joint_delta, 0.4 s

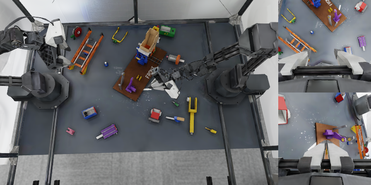R joints -7 3 54 -32 -27 -38, -8 -63 91, -17 82 -55, 43 56 70, 0. L joints 14 -50 34 3 76 -1, 50 272 298, 12 -48 -87, -97 -25 0, 62. Camera -319 -13 968, 30 1 -95, -2 -100 -1

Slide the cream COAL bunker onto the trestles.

R468542564699272281501 L500500500500500501501
